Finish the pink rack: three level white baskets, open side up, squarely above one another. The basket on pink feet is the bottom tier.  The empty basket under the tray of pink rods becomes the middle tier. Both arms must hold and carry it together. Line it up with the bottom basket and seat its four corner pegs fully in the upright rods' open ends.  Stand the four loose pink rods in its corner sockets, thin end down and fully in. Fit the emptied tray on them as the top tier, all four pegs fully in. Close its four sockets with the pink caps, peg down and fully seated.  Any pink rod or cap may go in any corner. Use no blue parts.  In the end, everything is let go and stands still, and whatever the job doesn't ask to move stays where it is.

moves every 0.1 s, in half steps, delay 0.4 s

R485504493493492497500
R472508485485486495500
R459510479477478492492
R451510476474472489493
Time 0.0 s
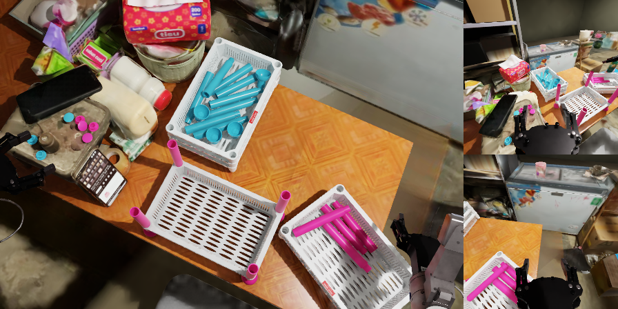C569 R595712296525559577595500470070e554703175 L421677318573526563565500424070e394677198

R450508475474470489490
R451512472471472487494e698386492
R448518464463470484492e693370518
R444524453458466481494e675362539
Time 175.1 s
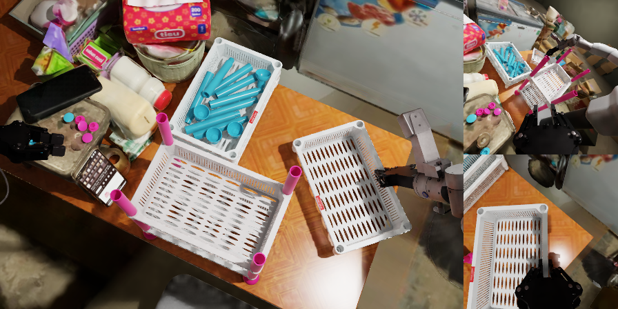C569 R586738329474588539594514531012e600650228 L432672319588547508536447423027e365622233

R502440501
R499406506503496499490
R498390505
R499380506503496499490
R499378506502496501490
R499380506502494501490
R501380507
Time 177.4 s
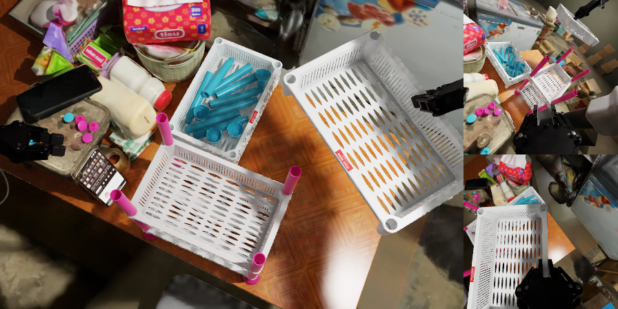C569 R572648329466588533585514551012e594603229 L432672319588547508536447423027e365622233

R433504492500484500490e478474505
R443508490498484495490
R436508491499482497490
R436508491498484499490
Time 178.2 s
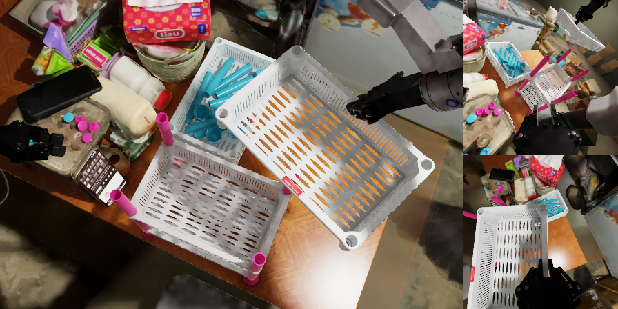C569 R547648326460589524572514568012e588597232 L432672319588547508536447423027e365622233

R438508492500484496490
R439506490499484497490
R436506491498484499490
R432506491500482500490
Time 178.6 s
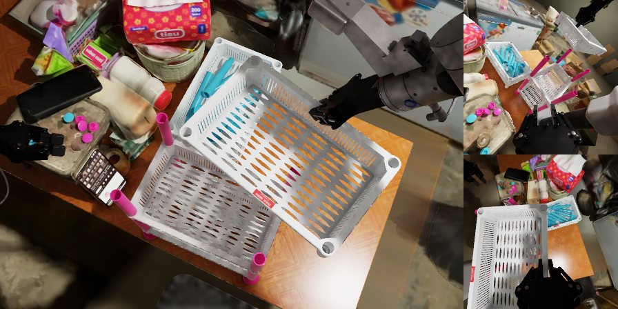C569 R534649324456588519563515576012e583596235 L432672319588547508536447423027e365622233

R436508491500484500490
R434508490497484501490
R432508491497482501490
R436508491500484500490
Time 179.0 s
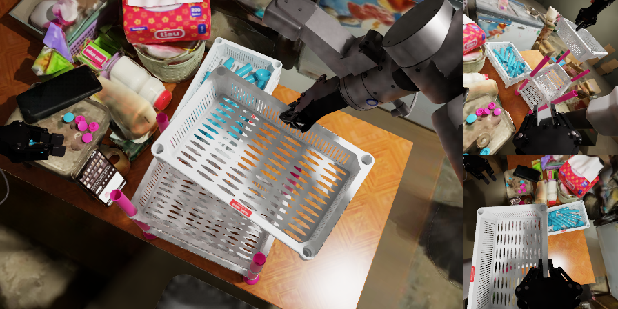C569 R522650323456589514555514582012e578594238 L432672319588547508536447423027e365622233

R450516493500488500490
R460520495500490500490
R465522495498490499490
R471516496498492499490
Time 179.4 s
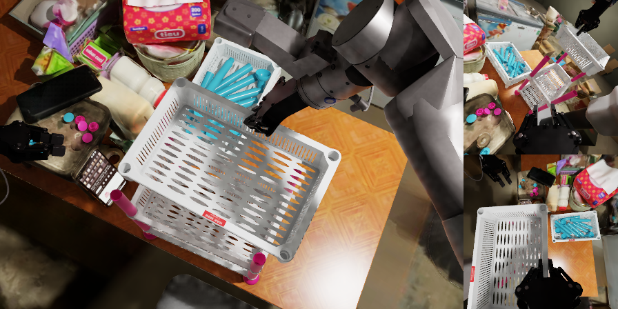C569 R509651321454589508545515588012e572595242 L432672319588547508536447423027e365622233

R484510497
R495514498
R498518499
R499520497
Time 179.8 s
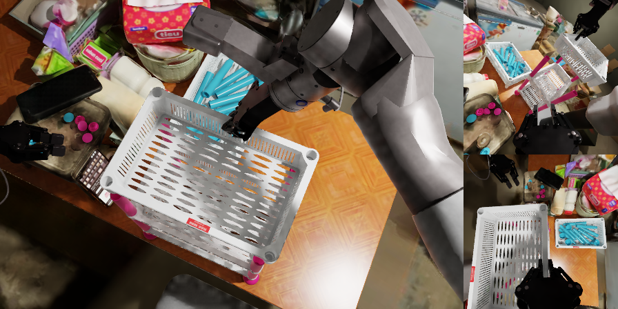C569 R501653320454589505540515591012e568596245 L432672319588547508536447423027e365622233

R501518498
R500518500
R498518499
R499512497
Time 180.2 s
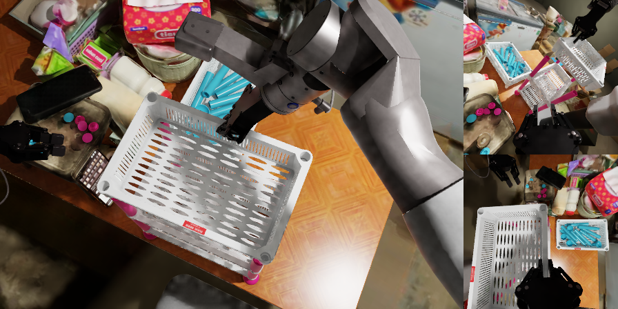C569 R500656320455589505539515591012e567597246 L432672319588547508536447423027e365622233

R499506497
hold
hold
hold
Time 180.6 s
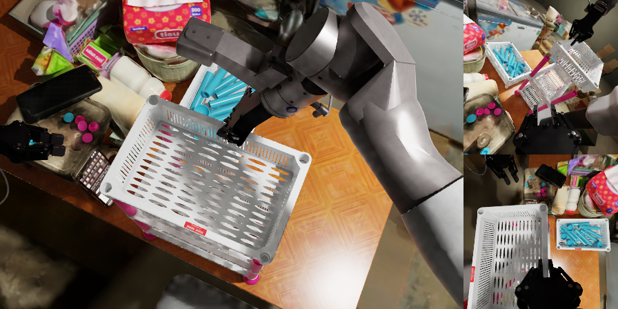C569 R500659320455589505539515591012e568598246 L432672319588547508536447423027e365622233

R502506501493500501490
R504510500488502501490
R506518505487502499490
R502520505486500498490
R500514504491500496490
R501508503
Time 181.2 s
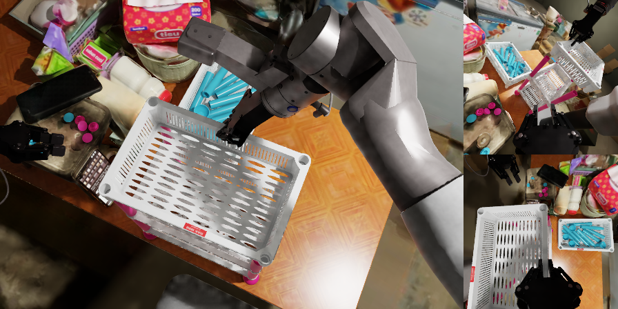C569 R500659320453588502538518591012e567599247 L432672319588547508536447423027e365622233

R502504501
hold
hold
hold
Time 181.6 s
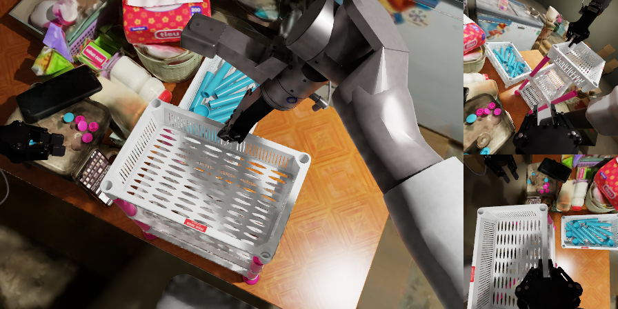C569 R500661320454589495539525589012e562601250 L432672319588547508536447423027e365622233

hold
hold
hold
hold
R500502500
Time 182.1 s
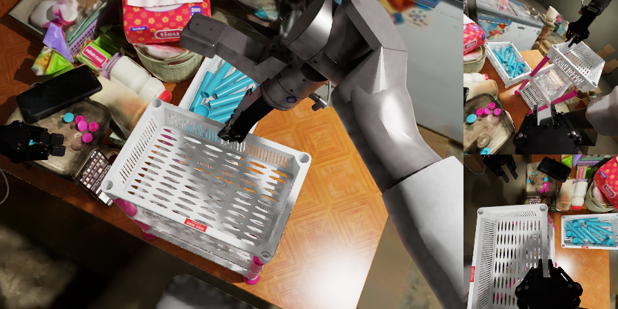C569 R500662321454589495539525589012e562601250 L432672319588547508536447423027e365622233

R502504501498502499490
R502504501
R500506500
R498506499
R500506500
R500506500497500501490
R500508500
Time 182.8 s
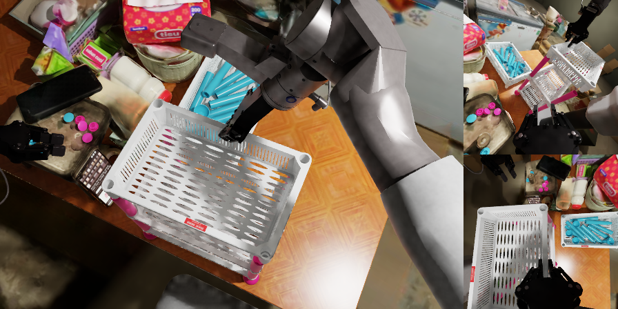C569 R501662321455589495540525588012e562601250 L432672319588547508536447423027e365622233

R494506504
R489502506
R490502507
R497506503500500504490
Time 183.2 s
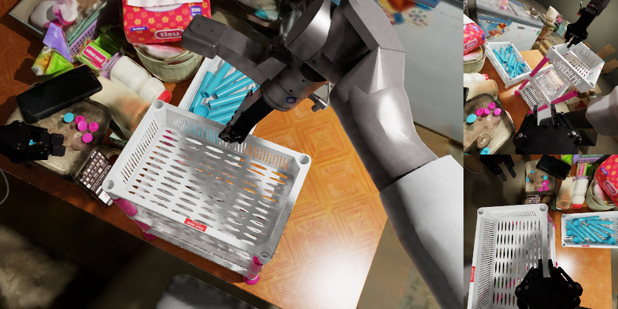C569 R501663321455589494540526588012e562601251 L432672319588547508536447423027e365622233

R502508501501500507490
R501504498501500507490
hold
hold
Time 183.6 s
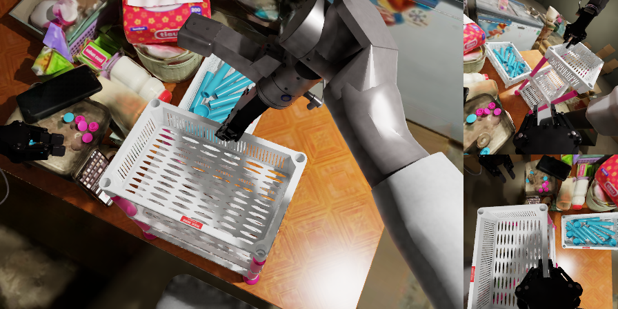C569 R499664322455589494540526588012e560602251 L432672319588547508536447423027e365622233

hold
hold
hold
hold
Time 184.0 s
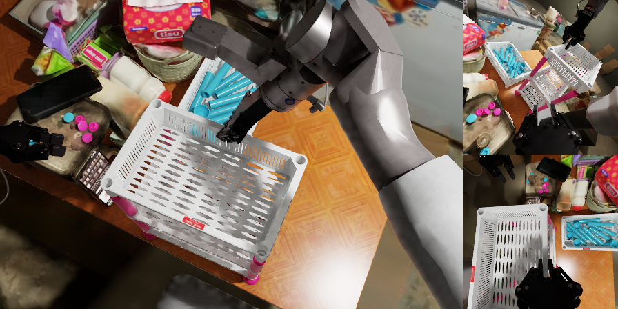C569 R499665321452588495539527588012e562603251 L432672319588547508536447423027e365622233

hold
R499502502
R501502503501498503490
R501502503
R502502501
R500502500501502503490
hold
R503504499501500503490
R502504501501500503490
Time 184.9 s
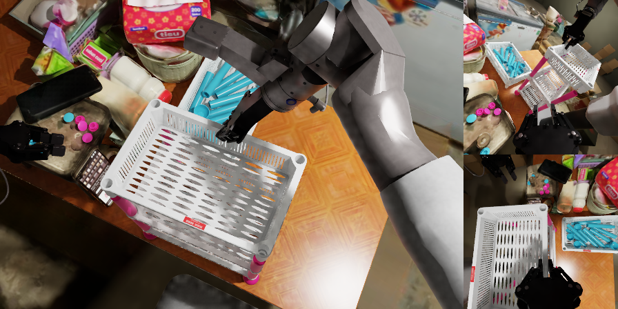C569 R499665322451587495538527589012e563604251 L432672319588547508536447423027e365622233

R499504502
R498502504
R497502501503500499490
R498504499508500497490
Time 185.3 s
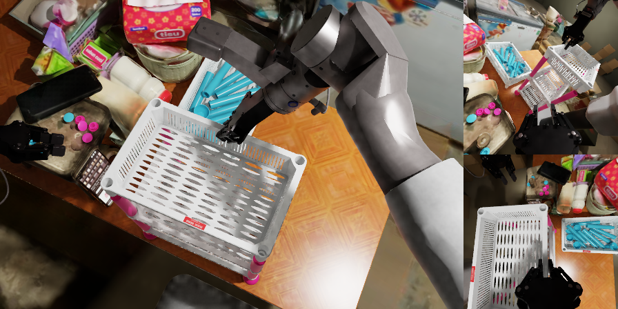C569 R499666322449586496538527589012e564604251 L432672319588547508536447423027e365622233

R497502497506498496490
hold
hold
hold
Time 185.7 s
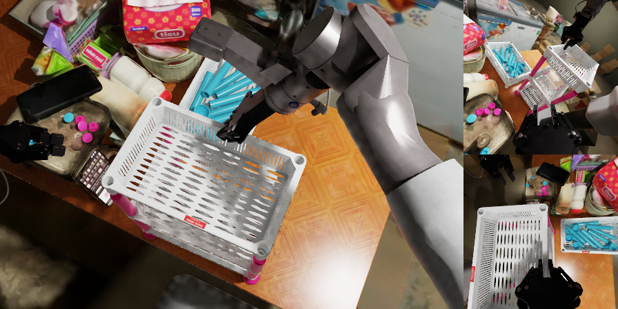C569 R499667322449586498538525589012e565605251 L432672319588547508536447423027e365622233

hold
hold
hold
hold
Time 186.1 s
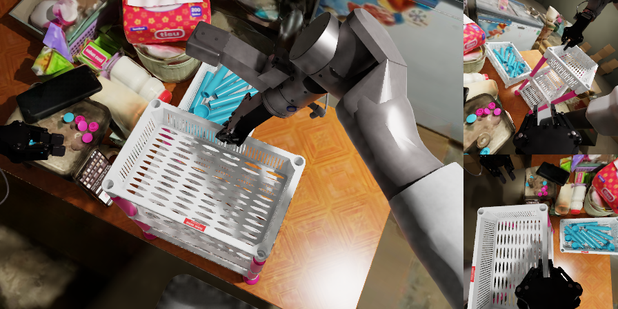C569 R499666322450587499538523590012e566604250 L432672319588547508536447423027e365622233

R504500500
R507500499498502499490
R505500498
R504500500
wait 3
R503500499501500498490
hold
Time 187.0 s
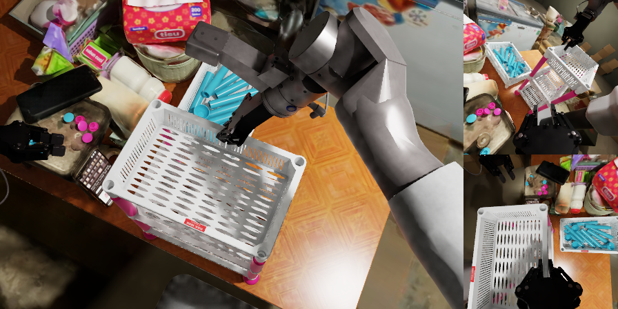C569 R499666322451587499539523589012e566604250 L432672319588547508536447423027e365622233

R500500500502500496490
hold
hold
R498502499503500497490
R498502499504500495490
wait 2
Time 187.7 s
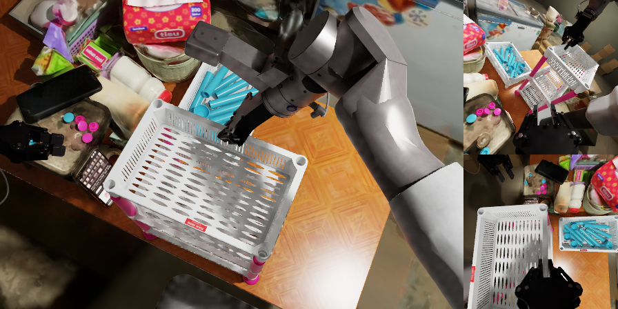C569 R500666322452588499539522589012e566603250 L432672319588547508536447423027e365622233

hold
hold
R497500501498500504490
R494500504496498505490
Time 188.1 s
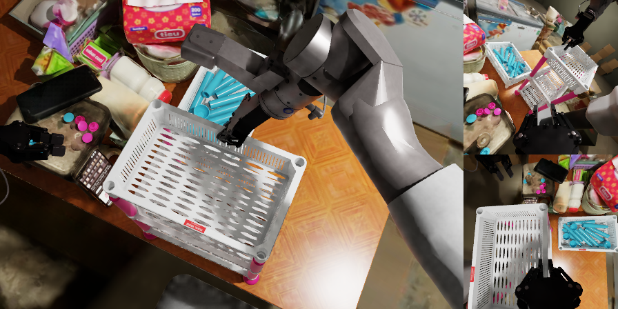C569 R499666322453588501539520590012e566603250 L432672319588547508536447423027e365622233

R495500502
R495502502
hold
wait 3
R499504497
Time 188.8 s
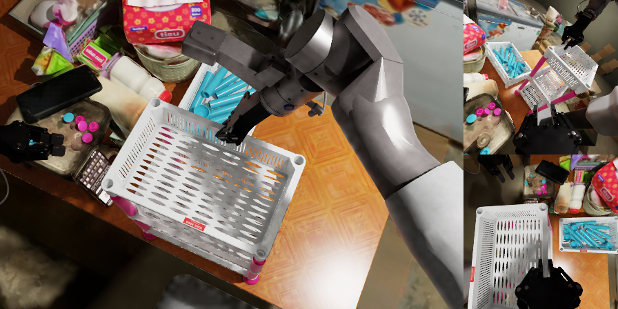C569 R499666322452588499538522590012e565603250 L432672319588547508536447423027e365622233

R502506496
R502506496
R501504498
R500502500502500501490
R500500500504500500490
hold
R501500498505500498490
